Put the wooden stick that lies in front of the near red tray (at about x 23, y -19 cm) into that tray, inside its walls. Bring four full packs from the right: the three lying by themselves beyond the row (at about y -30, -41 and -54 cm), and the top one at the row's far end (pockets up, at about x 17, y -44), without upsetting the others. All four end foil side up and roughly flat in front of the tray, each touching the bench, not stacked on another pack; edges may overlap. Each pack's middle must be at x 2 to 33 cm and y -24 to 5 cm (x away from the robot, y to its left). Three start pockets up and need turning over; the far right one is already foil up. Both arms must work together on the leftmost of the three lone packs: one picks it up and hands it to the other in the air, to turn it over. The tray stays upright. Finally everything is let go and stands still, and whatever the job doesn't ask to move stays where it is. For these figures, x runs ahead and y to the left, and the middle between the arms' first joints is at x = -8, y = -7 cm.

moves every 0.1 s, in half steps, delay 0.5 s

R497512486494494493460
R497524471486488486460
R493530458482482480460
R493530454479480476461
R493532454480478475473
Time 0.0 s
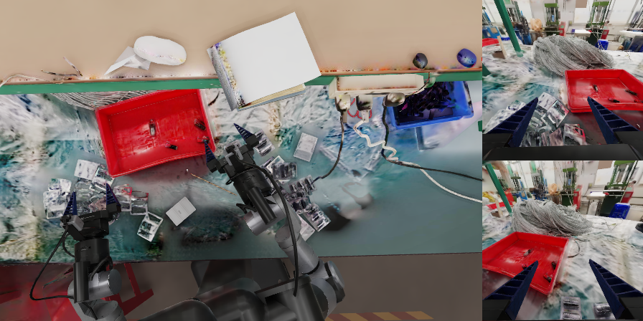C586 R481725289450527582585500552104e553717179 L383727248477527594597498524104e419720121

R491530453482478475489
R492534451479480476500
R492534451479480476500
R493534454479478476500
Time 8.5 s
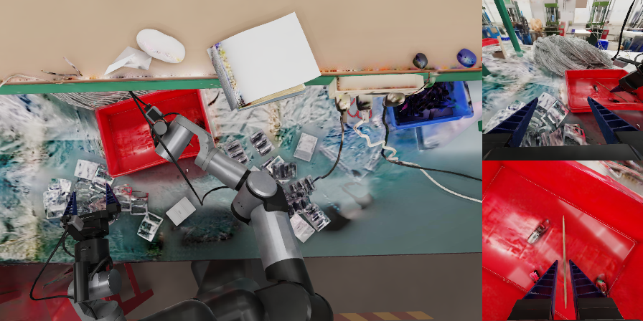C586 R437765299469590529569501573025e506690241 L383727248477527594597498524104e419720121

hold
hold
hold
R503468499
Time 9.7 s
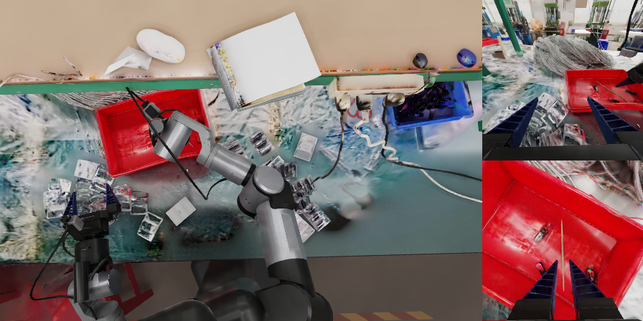C586 R439752299469591529569500572025e511686245 L383727248477527594597498524104e419720121

R571502486500506500500
R569500485
R569500485500506500500
R570502488500506500500
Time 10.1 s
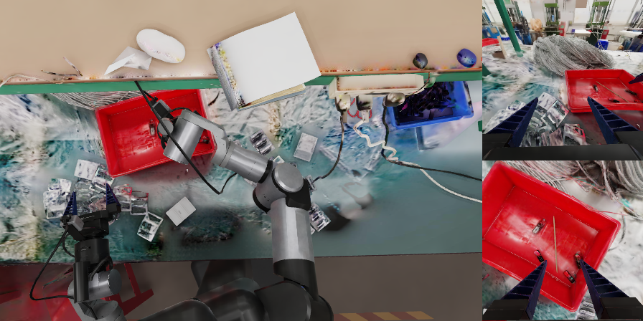C586 R448744298470590530571500570068e521686247 L383727248477527594597498524104e419720121

R571502486498506499500
R573500487498506499500
R570500488500506500500
R570500488500506500500
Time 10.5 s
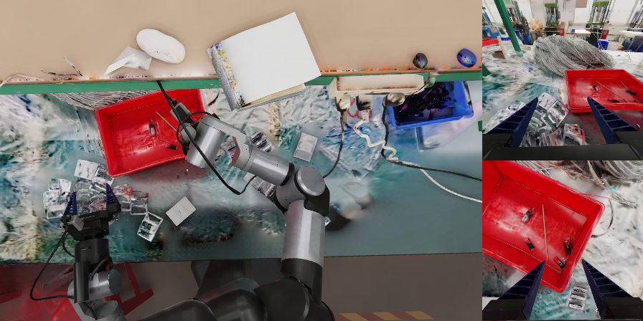C586 R463743295471590532574500567075e536688245 L383727248477527594597498524104e419720121

R571500486500506500500
R570500488500506500500e555502466
R568502487499506502500e554502464
R571504486500506500500
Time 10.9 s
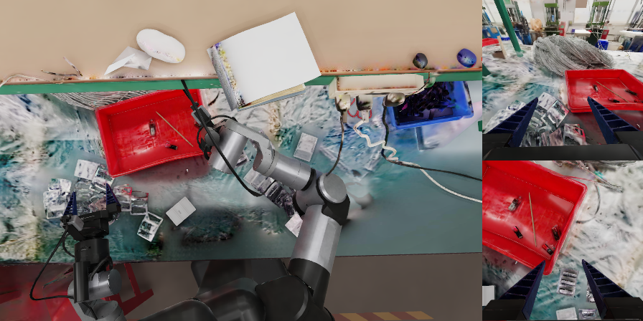C586 R478743293473591533577500564075e549688241 L383727248477527594597498524104e419720121

R572504489500506500500
R566514488
R558520491500504500500
R548522489
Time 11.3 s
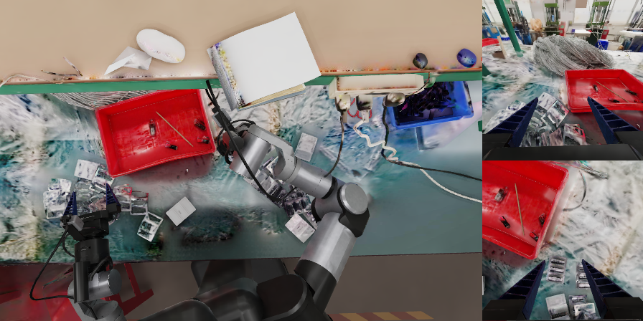C586 R492744290474591534580500561075e561688235 L383727248477527594597498524104e419720121

R537518494
R526512495
R520510498
R518512499
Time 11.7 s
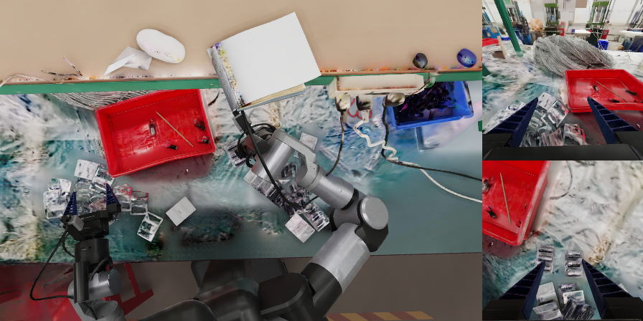C586 R504745289475590535581500558075e570686228 L383727248477527594597498524104e419720121

R517512496
R516510498
R513510499
R513510499
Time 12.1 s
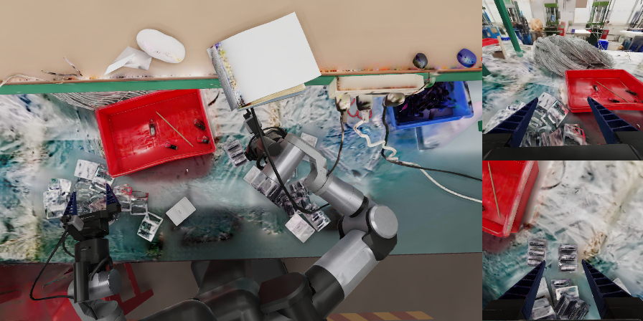C586 R512749287476591535582500557075e575685223 L383727248477527594597498524104e419720121

R515510500
R513506501
R506504500
hold
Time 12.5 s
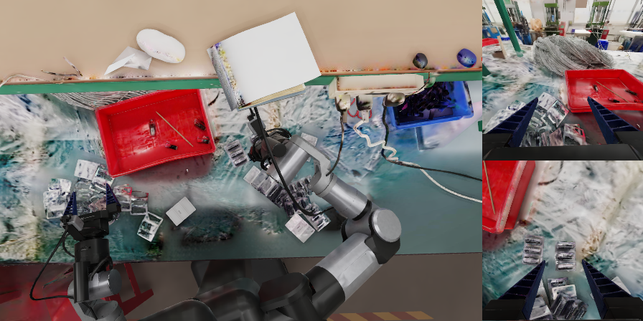C586 R515751286475591535582500557075e577685221 L383727248477527594597498524104e419720121

hold
hold
R502524501500502500500
R499548502500504500500
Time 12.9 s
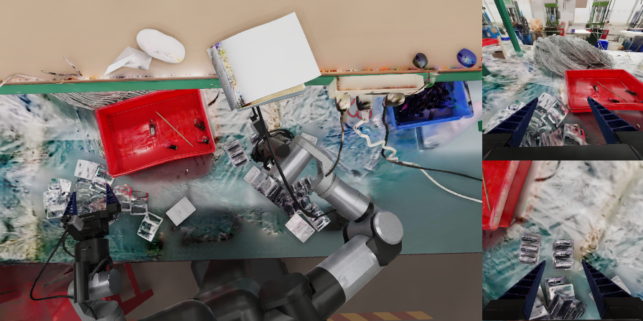C586 R517753286476591535582500557075e578685220 L383727248477527594597498524104e419720121

R497560497
R499554497500504500500
R501538498
R500528496
R500514500498500499460
R499506497498500499460
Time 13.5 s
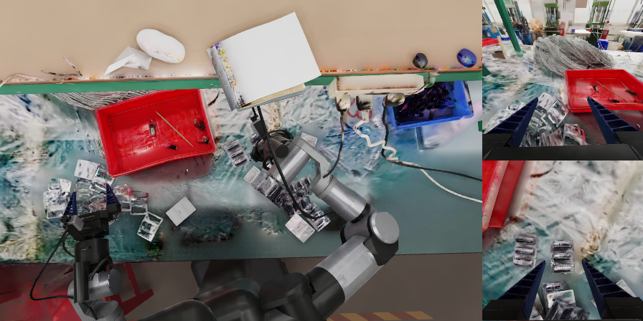C586 R517758287476590535583500556075e577688219 L383727248477527594597498524104e419720121

R498500499500500500460
R499500497500500500460
R499502497500500500460
R499502497500500500460
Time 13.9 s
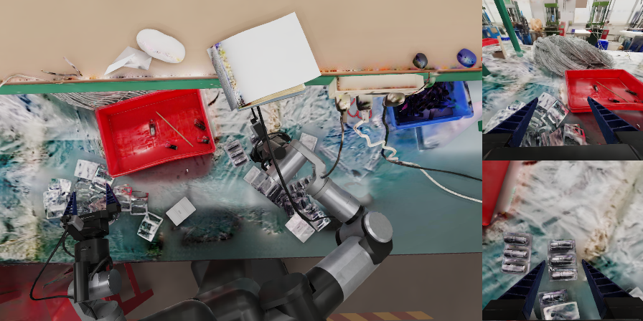C586 R517765287477590536584500554069e575691217 L383727248477527594597498524104e419720121

R499474497
R499446497
R500432506
R500438506
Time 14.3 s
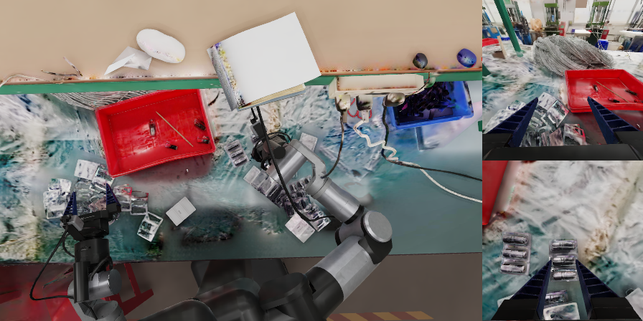C586 R517766287477590536584500554050e575691218 L383727248477527594597498524104e419720121

R500464504
R500486504
hold
hold
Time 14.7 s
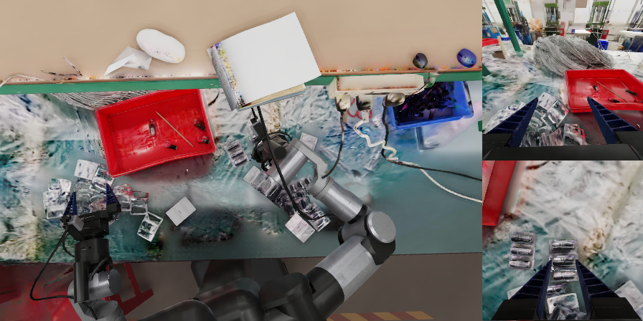C586 R517761286477591535584500554050e576689218 L383727248477527594597498524104e419720121

hold
hold
R480492490494500510490 L510500498498504488485
R462486478487502521490 L522500494498508480485
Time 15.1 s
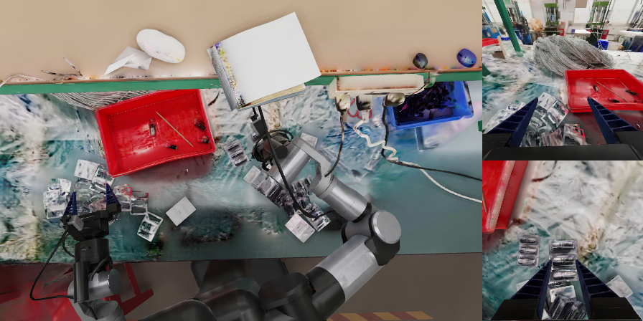C586 R517754286477590536584500555050e577686219 L383727248477527594597498524104e419720121

R451480473487504527490 L527496492497510475491
R444480468485504531490 L532498490495512470500e437480480
R463488480490502520490 L516496494497508481500e446482484
R465488481490500520490 L521498496496510483500
R449482470484502528490 L532498491497512471500
R466488482490502520490 L516498494499506482500
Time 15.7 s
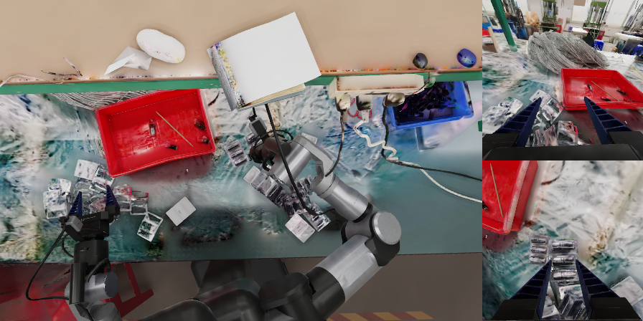C586 R513752284470590531584509554050e577686219 L385728247482529594597490521090e417720120

R466490482490502520490 L514500493496506483500
R449484470486504529490 L528502490494510472500
R465490479490504520490 L516500494497508481500
R465488479490502520490 L516502494497508481500
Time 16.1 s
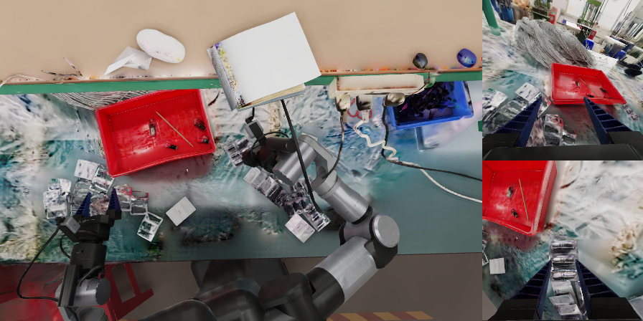C586 R501748277453585522580531551050e577688218 L392728245497534594594469514089e407716118

R448480470484502528490 L527500492496510472500
R465490479491502518490 L513502495497506481500
R466490482491502518490 L515502495497506481500
R449482470484504528490 L527500492496510472500
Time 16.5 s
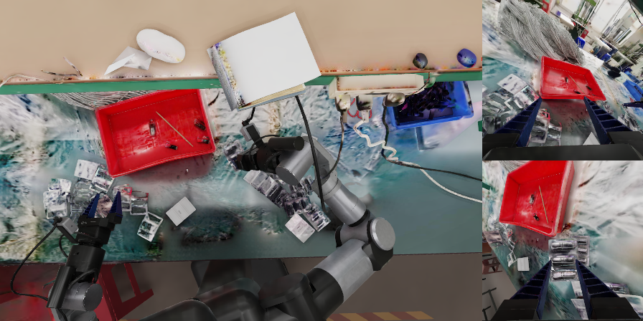C586 R494745273440579516575547546050e576692215 L397727244508536593589456509089e402714116

R465488479490504520490 L516500494497508481500
R467490480490502520490 L513502495497508481500
R449480472486502529490 L527500492496510472500
R465490479488502519490 L515504495496506483500
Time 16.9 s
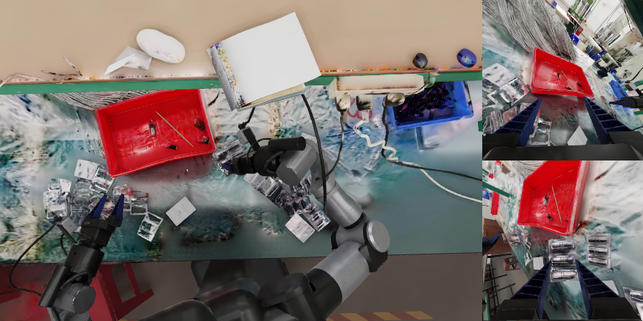C586 R486742268430571511568561541050e574695213 L401728243519536592582443505089e398712115

R465490479488502519490 L518502494497508481500
R449484470484504528490 L530500491494512472500
R464492477490502520490 L516504494495506481500
R466492477488502519490 L518502494497508481500
